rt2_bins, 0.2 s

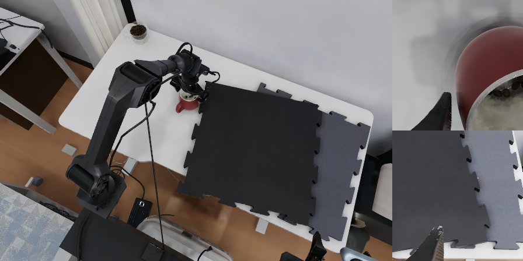R 100 -311 357, 75 2 -66, 4 -100 2, 100. L 451 227 72, -1 -1 -100, -17 -99 1, 100. Camera 6 -2 964, 33 15 -93, 41 -91 0

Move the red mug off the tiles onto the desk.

0 128 128 128 128 128 128 0 128 127 128 127 128 128 0
